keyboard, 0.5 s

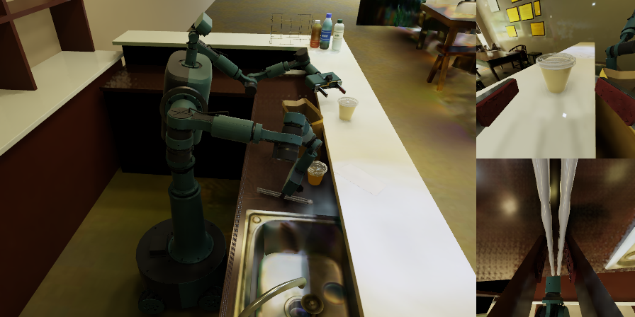R 188 911 1071, -34 93 14, -35 1 -94, 17. L 443 624 1446, 34 15 -93, -94 1 -34, 86. Base. Camera 1112, 0 56 83, 100 0 0

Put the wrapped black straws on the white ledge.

R> d22 r107 w6 k1 e28 x6 L> x1 B 0 0 0.1
